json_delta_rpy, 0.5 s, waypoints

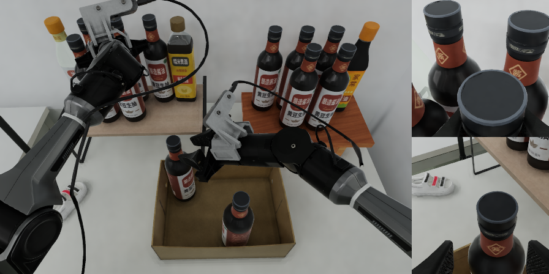R 313 50 257, 34 81 -48, 91 -42 -6, 50. L 516 235 365, 83 39 -40, 43 -90 1, 31. Camera -1 -3 708, 61 4 -79, 2 -100 -4

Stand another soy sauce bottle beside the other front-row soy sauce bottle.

{"right": {"grip": 0.54}, "left": {"position": {"x": -5.1, "y": 3.4, "z": -1.5}, "rotation": {"roll": 0.0, "pitch": 0.6, "yaw": 1.2}, "grip": 0.55}}
